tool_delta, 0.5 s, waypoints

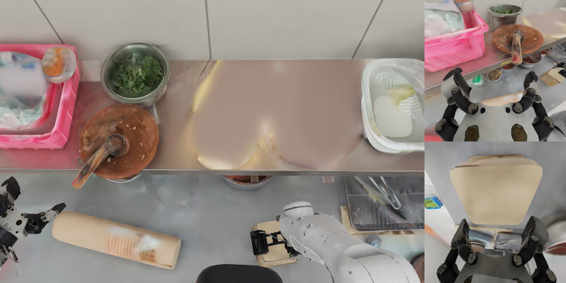R 182 1208 167, 0 100 0, -14 0 99, 118. L -434 828 224, 40 25 88, 91 0 -42, 120. Camera 1324, -4 92 38, 100 5 0

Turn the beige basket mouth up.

R500500511500500500501
